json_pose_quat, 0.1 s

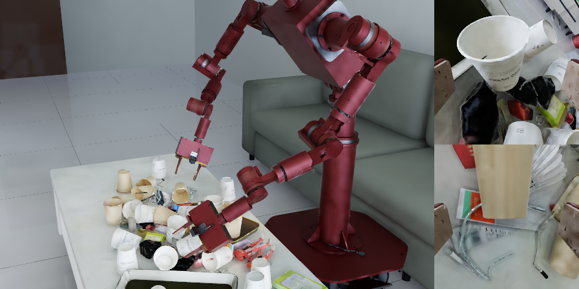R 405 -220 104, 44 19 -88, 89 -24 39, 74. L 580 327 116, 78 -26 -57, 21 -76 62, 73. Camera 964 1673 955, -33 -88 -34, -94 35 0
{"right": {"position": [0.405, -0.220, 0.104], "rotation": [0.067, 0.751, 0.613, 0.236], "gripper": 0.074}, "left": {"position": [0.580, 0.327, 0.116], "rotation": [0.256, 0.854, 0.237, 0.386], "gripper": 0.073}}

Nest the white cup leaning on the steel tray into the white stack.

{"right": {"position": [0.403, -0.217, 0.104], "rotation": [0.063, 0.752, 0.612, 0.237]}, "left": {"position": [0.594, 0.343, 0.109], "rotation": [0.266, 0.832, 0.303, 0.382], "gripper": 0.074}}
